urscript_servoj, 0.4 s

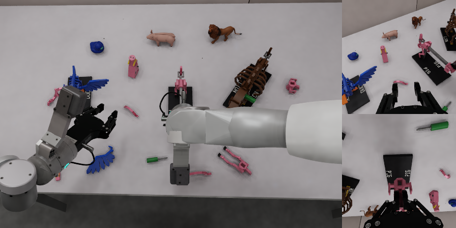R joints 107 16 -123 -98 -15 -2 56, 463 -33 114, 38 -1 -92, 3 100 0, 6. L joints -14 76 31 -127 -80 23 20, 462 145 185, 75 -44 -49, -50 -87 1, 31. Camera 156 -5 848, 41 0 -91, -3 -100 -1
servoj([1.8689, 0.2793, -2.1429, -1.7164, -0.2576, -0.0314, 0.9717]) # right
rq_move(235) # right
servoj([-0.2422, 1.3224, 0.5369, -2.2214, -1.3901, 0.3983, 0.3527]) # left
rq_move(144) # left

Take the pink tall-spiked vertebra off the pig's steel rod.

servoj([1.8768, 0.2950, -2.1380, -1.7905, -0.2584, 0.0229, 0.9917]) # right
rq_move(255) # right
rq_move(143) # left
